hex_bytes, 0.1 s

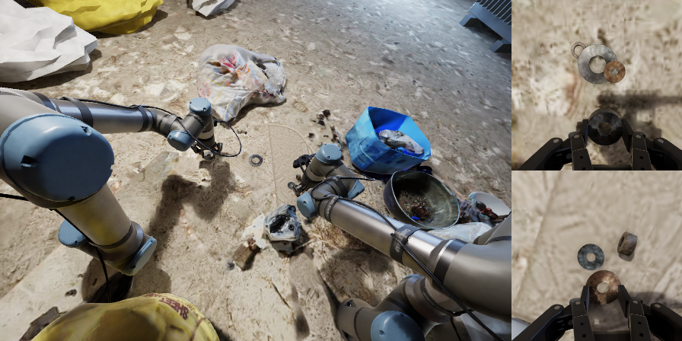R 299 826 360, 0 100 0, 88 0 47, 44. L -144 816 519, 0 100 1, 100 0 3, 49. Camera 850, 9 87 48, 99 -10 0

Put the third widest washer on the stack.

8008008008008008007B87F87FF7FA7FE7F581B8DF
